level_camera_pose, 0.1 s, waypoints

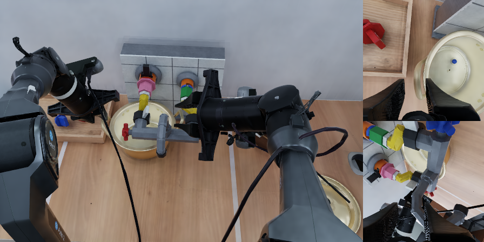R 2 482 415, -67 58 47, -6 58 -81, 33. L -202 592 510, 23 93 27, 96 -26 7, 28. Camera 702, 0 77 64, 100 0 0
R501621354433558547494558419033 L449648377523593527596474507028

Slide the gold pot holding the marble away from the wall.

R500621354433558546495558419034 L450652378523593528596474506028
